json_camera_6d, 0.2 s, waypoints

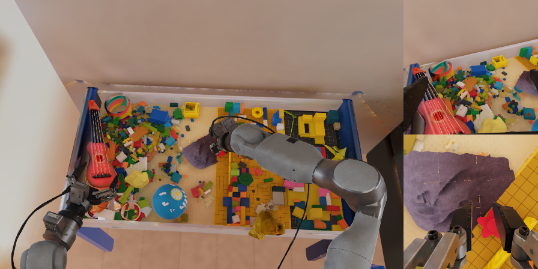R 48 44 1341, -26 11 96, 80 -53 28, 25. L -288 96 1040, 29 -68 67, 95 29 -12, 100. Camera 1283, 2 -44 -90
{"right": {"position": [0.048, 0.044, 1.341], "rotation": [-0.544, -0.837, -0.050, 0.796, -0.535, 0.284], "gripper": 0.025}, "left": {"position": [-0.288, 0.096, 1.040], "rotation": [0.111, -0.669, -0.735, 0.949, 0.291, -0.121], "gripper": 0.100}}

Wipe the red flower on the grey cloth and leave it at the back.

{"right": {"position": [0.064, 0.044, 1.336], "rotation": [-0.640, -0.767, -0.050, 0.718, -0.620, 0.315], "gripper": 0.048}, "left": {"position": [-0.288, 0.096, 1.040], "rotation": [0.111, -0.669, -0.735, 0.949, 0.291, -0.121], "gripper": 0.100}}
